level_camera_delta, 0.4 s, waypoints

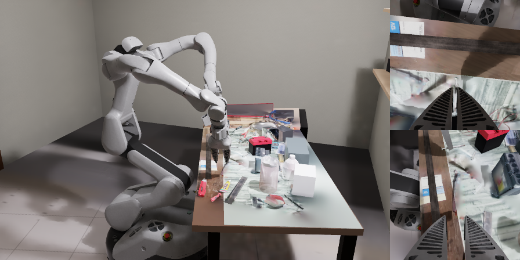R 128 720 1543, 10 91 41, 97 0 -24, 40. L 177 758 1826, 25 97 2, -5 0 100, 8. Camera 815, 0 34 94, 100 0 0

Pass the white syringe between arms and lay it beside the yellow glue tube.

R496483579500488500501 L481480495499550500492
